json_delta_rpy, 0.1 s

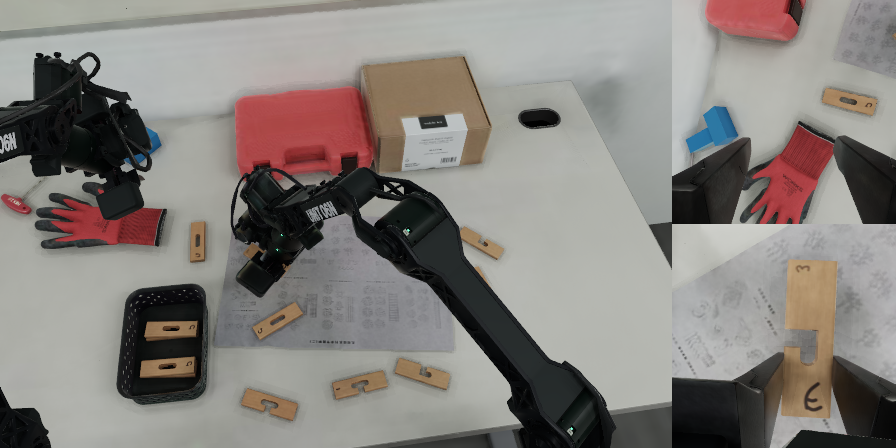R 406 38 42, 21 26 -94, 78 -62 0, 28. L 478 245 261, 49 -24 -84, -86 -30 -42, 48. Camera -136 -28 949, 56 -5 -83, -9 -100 0

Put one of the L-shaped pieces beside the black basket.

{"right": {"position": {"x": -1.2, "y": 6.0, "z": -3.5}, "rotation": {"roll": 0.0, "pitch": 0.0, "yaw": 0.6}, "grip": 0.00}, "left": {"position": {"x": 1.9, "y": -1.2, "z": -3.0}, "rotation": {"roll": 0.4, "pitch": 0.7, "yaw": -1.0}, "grip": 0.58}}
